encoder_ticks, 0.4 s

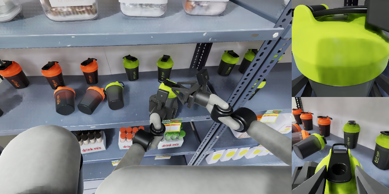R joints 8 58 -16 -132 38 -1 -17, 501 -70 140, 64 77 -7, 77 -64 0, 41. L joints 20 14 -31 -117 -5 5 2, 518 -44 59, 89 -46 -4, -46 -89 0, 75. Torso joints 688. Base. Camera 63 62 532, 70 -1 -72, 0 -100 1
2138,2705,1862,550,2475,2042,1859,41,2280,2212,1700,722,1990,2100,2069,75,688,0,0,2048

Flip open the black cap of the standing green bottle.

2137,2706,1861,548,2477,2042,1859,31,2280,2212,1699,720,1989,2102,2069,63,688,0,0,2048
